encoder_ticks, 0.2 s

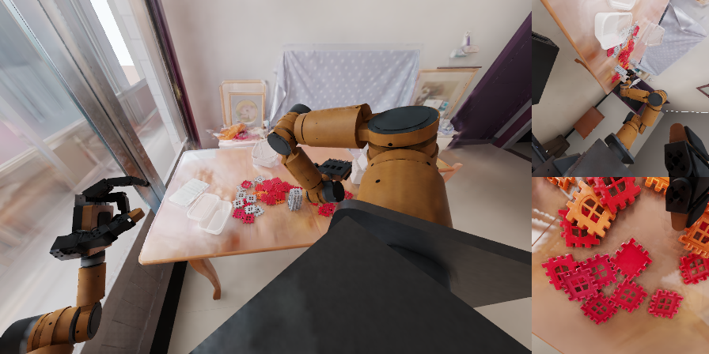R joints -21 77 82 105 80 -71 23, 422 -748 28, -1 -9 -100, 41 91 -8, 56, tips -95 -73 150, -112 -134 150, -85 -149 146, -38 -91 42, -19 -109 35. L joints -90 -103 -95 93 21 43 89, 523 40 329, -39 -92 2, 92 -39 10, 69, tips -93 70 152, -117 143 154, -92 160 151, -37 91 42, -18 109 35. Torso joints 477. Base. Head -38 42. Camera 79 -39 686, 59 -46 -66, -61 -79 0
1813,2925,2986,3244,2956,1243,2310,56,-95,-73,150,-112,-134,150,-85,-149,146,-38,-91,42,-19,-109,35,1024,879,967,3102,2287,2532,3060,69,-93,70,152,-117,143,154,-92,160,151,-37,91,42,-18,109,35,477,0,0,2048,1616,2526

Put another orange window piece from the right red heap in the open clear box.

1815,2920,2980,3242,2951,1247,2308,55,-95,-73,150,-112,-134,149,-85,-148,146,-38,-91,42,-19,-109,35,1024,879,967,3102,2287,2532,3060,68,-93,70,152,-118,143,154,-92,160,151,-37,91,42,-18,109,35,477,0,0,2048,1617,2526
